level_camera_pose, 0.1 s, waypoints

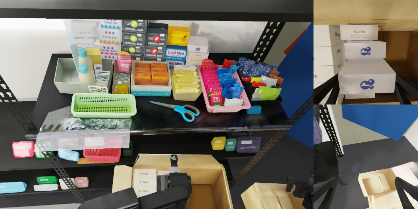R 730 975 361, 27 55 79, 96 -13 -24, 99. L 119 892 294, 1 97 23, 100 -2 2, 83. Base. Camera 726, 5 78 62, 100 -6 0
R682744340527555579596487476099 L530723324501597523600498502083 B500500500

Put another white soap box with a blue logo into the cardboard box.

R682744340527554580596487476099 L529725324501597523600498502042
